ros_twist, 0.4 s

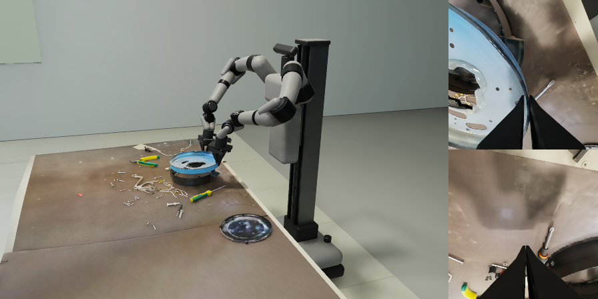R 306 -277 48, 20 4 -98, -12 99 2, 1. L 334 22 109, 10 -7 -99, -78 62 -12, 6. Camera 923 1697 825, -33 -88 -34, -94 35 0

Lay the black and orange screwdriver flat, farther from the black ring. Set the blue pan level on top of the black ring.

right_twist: {linear: {x: -0.002, y: 0.053, z: 0.003}, angular: {x: 0.19, y: -0.24, z: -0.18}}
right_gripper: {position: 0.026}
left_twist: {linear: {x: -0.013, y: -0.095, z: -0.013}, angular: {x: 0.00, y: 0.01, z: 0.01}}
left_gripper: {position: 0.000}
